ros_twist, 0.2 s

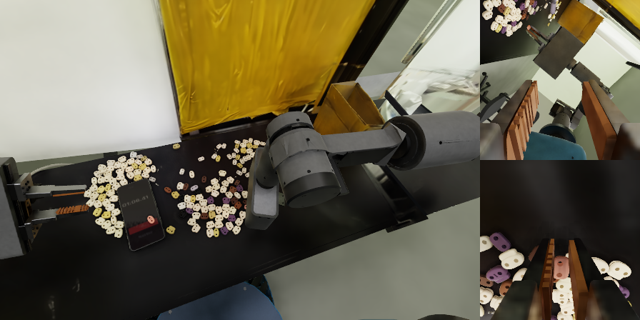R 379 -144 34, 0 0 -100, -93 35 0, 9. L 403 157 195, 2 -97 -24, 61 -17 77, 27. Base. Head -16 60. Camera 228 -15 548, 47 -22 -86, -26 -96 10

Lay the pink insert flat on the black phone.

right_twist: {linear: {x: 0.003, y: 0.001, z: 0.012}, angular: {x: 0.00, y: 0.00, z: 0.00}}
right_gripper: {position: 0.005}
left_twist: {linear: {x: 0.000, y: 0.000, z: 0.000}, angular: {x: 0.00, y: 0.00, z: 0.00}}
left_gripper: {position: 0.028}
cmd_vel: {linear: {x: 0.000, y: 0.000}, angular: {z: 0.00}}
head: {pan: 0.00, tilt: 0.00}
